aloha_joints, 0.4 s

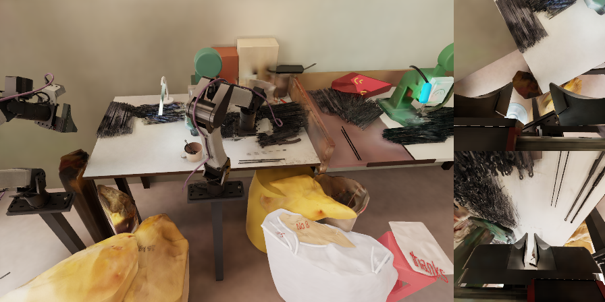R joints -37 79 46 -41 -9 57, 236 -415 74, 31 -3 -95, -95 4 -31, 14. L joints -9 45 44 -41 14 13, 226 240 186, 67 -36 -65, -47 -88 0, 87. Camera -640 -297 818, 73 -6 -68, -8 -100 0
[-0.154, 0.786, 0.762, -0.714, 0.253, 0.221, 1.00, -0.638, 1.373, 0.797, -0.722, -0.159, 1.002, 0.16]

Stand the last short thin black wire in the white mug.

[-0.154, 0.786, 0.762, -0.714, 0.253, 0.221, 1.00, -0.728, 1.459, 0.874, -0.726, 0.053, 0.820, 0.15]
